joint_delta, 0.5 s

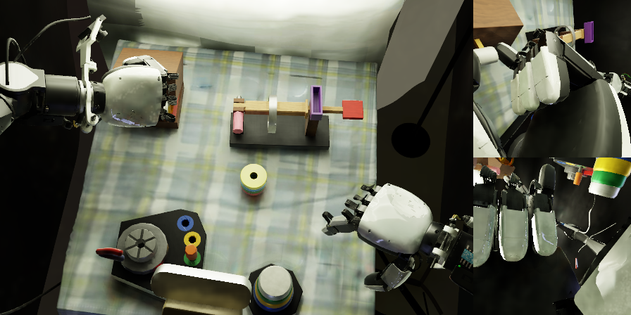R joints -71 -46 64 -26 77 -34, 319 -204 61, -39 65 -65, -70 -67 -25, 80, tips 40 125 69, 42 18 77, 27 75 4, 41 71 -10, 53 70 -27. L joints 22 -64 91 94 -54 37, 556 154 112, 50 1 -87, 0 -100 -1, 19, tips 20 -93 80, 19 -48 81, 19 -74 17, 37 -73 8, 51 -74 -6. Camera 11 -50 1016, 43 4 -90, 8 -100 0

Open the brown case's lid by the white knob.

R500500500500500500498t500500500i500499500 L463432606498515561481
